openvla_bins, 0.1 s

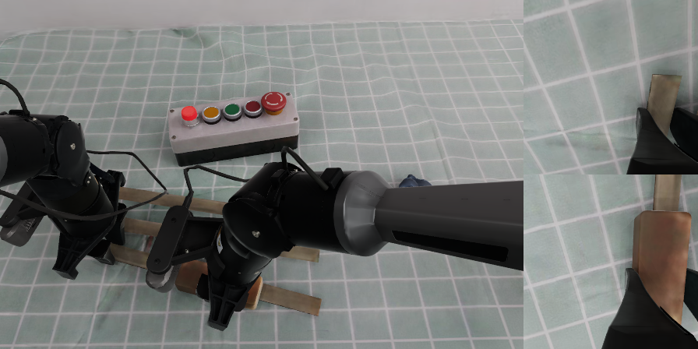R -51 129 523, -29 50 82, 27 -78 57, 38. L -202 97 568, 3 60 80, 25 -78 58, 22. Camera 517, -3 -60 -80

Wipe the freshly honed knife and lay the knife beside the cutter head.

139 130 125 128 128 128 81 128 128 128 128 128 128 0
